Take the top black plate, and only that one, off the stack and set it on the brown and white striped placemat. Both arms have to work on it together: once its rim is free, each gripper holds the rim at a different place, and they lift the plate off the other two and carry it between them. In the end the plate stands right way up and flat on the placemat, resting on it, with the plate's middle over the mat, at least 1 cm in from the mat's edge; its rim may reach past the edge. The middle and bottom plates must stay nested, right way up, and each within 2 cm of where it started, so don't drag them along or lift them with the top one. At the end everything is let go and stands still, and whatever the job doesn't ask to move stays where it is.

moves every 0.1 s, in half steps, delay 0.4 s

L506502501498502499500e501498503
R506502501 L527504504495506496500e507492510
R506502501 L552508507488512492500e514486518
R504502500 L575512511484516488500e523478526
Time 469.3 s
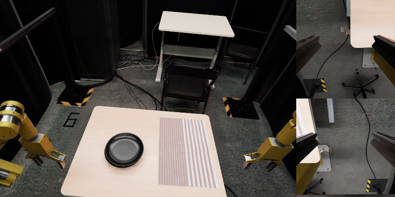C543 R633713356500600502600501492092e665662316 L399711353503600502599498490092e358665329

L592516516483516485500e528474531
L601516525481516484500e534466536
L602518537483514483500e538460538
L602518552489508481500e538456538
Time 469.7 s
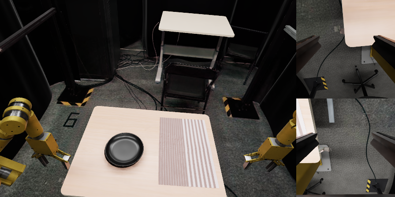C543 R633713356499600502600501492092e665662316 L406713353506600495598493484092e360663331

L592518567492502483500e538454536
L579518586498498486500e541452535
L563516600504496486500e541452530
L544512609510492489500e535454525
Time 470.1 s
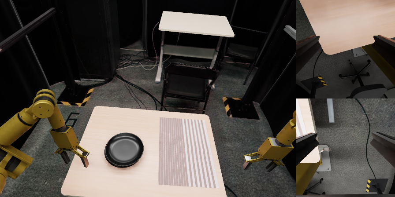C543 R633713356500600502600501492092e665662316 L427717359518596480594478475092e367657338

L528510610512490493500e530458521
L514504602515490496500e525464516
L505498580512492497500e517474510
L501496549508496497500e508484506
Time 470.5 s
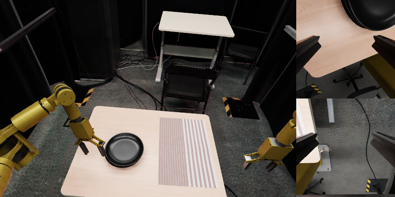C543 R633713356500600501600501492092e665662316 L443722377528594480591467475092e375648344

L501496521e502492501
L500496504
hold
L501496503
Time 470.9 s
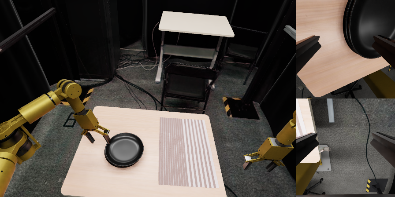C543 R633713356500600501600501492092e665662316 L445724395532594490591466478092e380642347

L502496501
L502496501
hold
hold
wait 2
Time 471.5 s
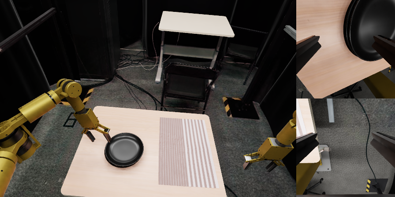C543 R633713356500600501600501492092e665662316 L446724396533594491591466478092e381641348

R485502508501502503500e492502503
R447510528502504510500e472508513
R393520554502508519500e444514525
R340526573502510528500e416518533
R298528582503512532500e391516539
R265526582501512531500e369510540
R241522571501510527500e350498538
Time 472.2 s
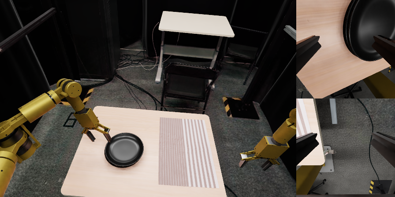C543 R626715360495600503599505489092e660663318 L446723396533594491591466478092e381641348

R229514554502508523500e342486530
R230510535504504520500e341474518
R244504515505502513500e345464505
R266498494507500508500e354458496
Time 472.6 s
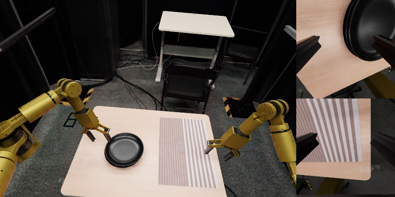C543 R584721378475597506594526478092e639665325 L446723396533594491591466478092e381641348

R296492482511498505500e374458485
R334490477512496503500e398460481
R378490478510496502500e423466481
R428492484506496501500e453478487
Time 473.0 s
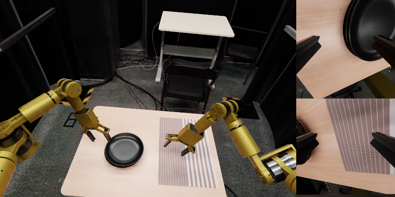C543 R533724386465593511589537474092e608661328 L446723396533594491591466478092e381641348

R471496491e478490494
R492498498
hold
hold
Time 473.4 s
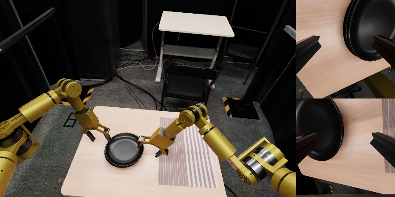C543 R502723382462591517588541478092e590654325 L446723396533594491591466478092e381641348

hold
hold
R501502503500500500460 L504504502500500500460
R500506504500500500460 L506506505500500500460
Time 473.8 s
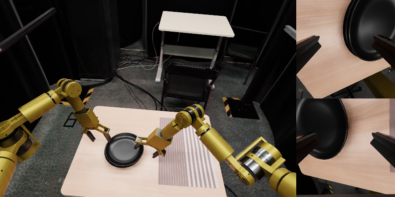C543 R500723381462591518589541478092e587653324 L446723396533594491591466478092e381641348

R499508506498500499460 L509506504500500500460
R499508506498502499468 L509506504500500500469
R500506504499502502485 L507506503500500500485
R498506504499500502494 L505506503500500500495
R500508504 L505504503
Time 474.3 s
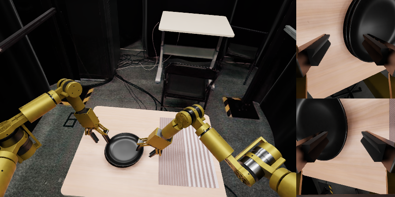C543 R501724382463591518589541478054e587653324 L446724397533594491591466478053e382641348

R499504502 L504504502
R499502502 L504504502
R501504503 L504504502
R501504503 L504504502
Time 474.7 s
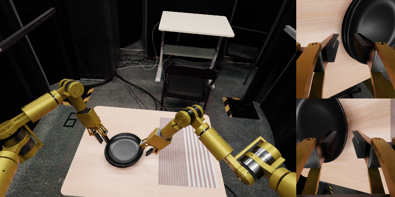C543 R501725383462591517589541478030e587652324 L448725398533594491591466478030e383641348

R498504504 L504504502
R498504504 L504504502
R499504502 L504502502
R501504503 L504502502
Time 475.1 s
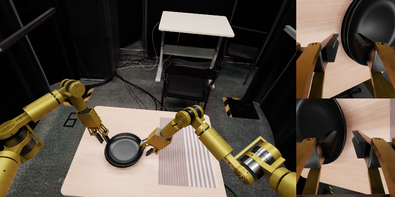C543 R501726384462591517589541478030e587652324 L448725398533594491591466478030e384641348

R499504502 L504504502
R499504502 L505504503
R499504502e505490504 L504504502
R499502502e505490504 L504502502
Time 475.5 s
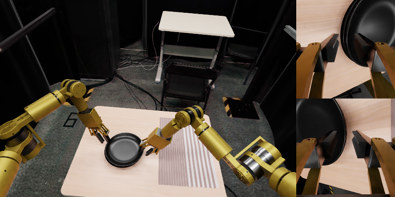C543 R501727385462591517588541478030e586651324 L449726399533594491591466478030e386641348

R505500504
hold
hold
hold
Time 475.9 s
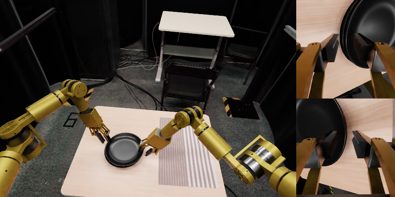C543 R500728385462591517588541478030e586651324 L450726399533594491591466478030e387641349

R499502502 L503504499
R499504502 L503506499502502501500
R498504499 L503504499
R497506501 L501504498
R497506501 L503506499
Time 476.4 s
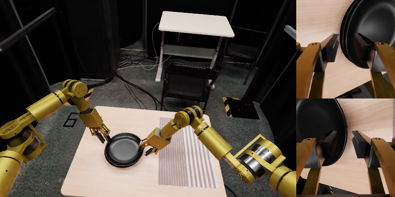C543 R500728385462591517588541478030e586650324 L450727399533594491591466478030e387641349

R498504499 L501506498
R500504500 L501504498
R499504502 L503504499
R499506502 L503506499
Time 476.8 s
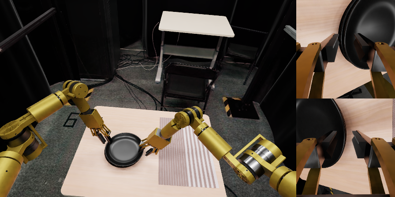C543 R500729386462591517588541477030e586650324 L451727399533594491591466477030e387641349

R497504501 L503506499
R498504499 L503504499
R498504499 L503504499
hold
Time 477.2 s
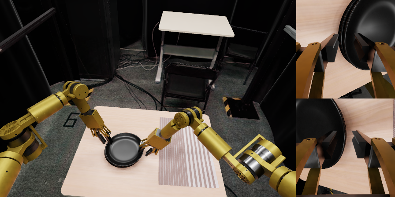C543 R500729386462591517588541478030e586650324 L451728399533594492591466477030e387642349

hold
hold
hold
R500500500503500499470 L500500500499500502470
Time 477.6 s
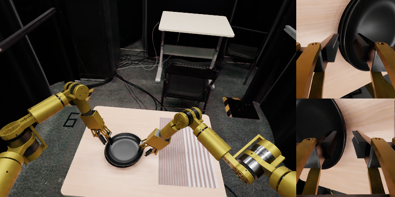C543 R500730386462591517588541477030e586650324 L452729399533594491591466477030e388642349

R500500500503500499470 L500500500499500502470
R500502500500500500482 L500500500500500500482
R500502500500500500495 L500500500500500500492
R500500500500500500495 L498500499500500500492
R500500500500500500495 L500500500500500500492
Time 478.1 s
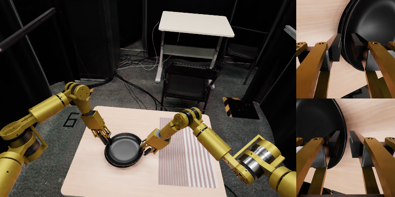C543 R500730386462591518588541478012e586650324 L452730399533594492591466477013e388642349

hold
hold
hold
hold
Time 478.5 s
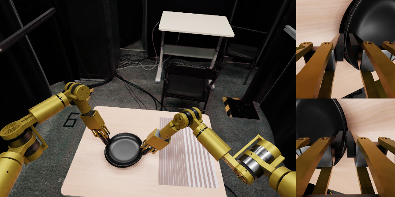C543 R499730386462591518589541478006e586650324 L451730399532594492591467477009e388642349

R500494500 L500494500
R503490499 L500488500
R502480501 L500480500
R499472502 L501472503
R499468502 L501468503
R499468502 L501468503
R499470502 L501470503
R498472504 L501474503
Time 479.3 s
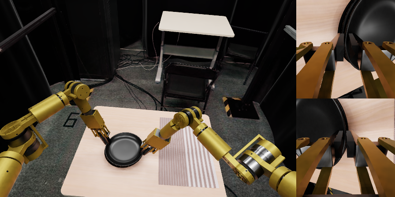C543 R500728385463591518589541478006e586650324 L451727399532594491591467477009e388641349

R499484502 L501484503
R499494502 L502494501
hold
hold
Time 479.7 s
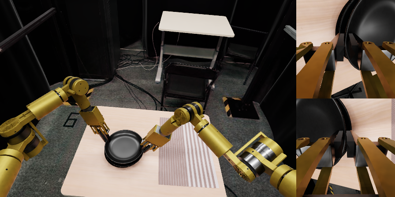C543 R500722385463591518589540478003e586647325 L451722399532594491591467477004e388639349

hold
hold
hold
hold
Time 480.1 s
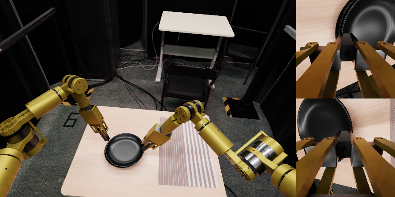C543 R500721386463591518589541478000e586647325 L451720399532594491591467477000e387638349

R501506498500500500530 L500506500500500500530
R502512496500500500530 L501512498500500500530
R502514496500500500524 L499514497500500500524
R504512497500500500506 L499512497500500500506
R504510497 L499510497
R504510497 L499510497
R501510498 L499510497
R501508498 L498508499
